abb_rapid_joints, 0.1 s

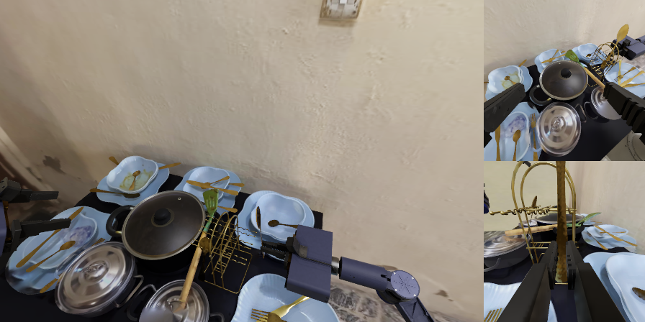R joints -41 77 76 -99 89 55 -74, 629 -62 133, 35 93 -13, 94 -35 0, 8. L joints 3 61 -76 -124 -59 91 -5, 596 336 321, 58 -58 -57, -70 -71 0, 82. Base. Camera 359 1 626, 78 0 -63, 0 -100 0
T_ROB_R: MoveAbsJ [-40.7,76.7,75.6,-98.5,89.1,55.4,-74.5], vmax, fine, tool0;
T_ROB_R: g_MoveTo 7.8;
T_ROB_L: MoveAbsJ [3.0,61.4,-76.0,-124.4,-58.7,91.2,-4.7], vmax, fine, tool0;
T_ROB_L: g_MoveTo 82.0;
Set_base [0.0,0.0,0.0];

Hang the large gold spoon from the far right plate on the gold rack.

T_ROB_R: MoveAbsJ [-40.3,77.2,75.3,-98.0,88.7,55.3,-74.5], vmax, fine, tool0;
T_ROB_R: g_MoveTo 0.0;
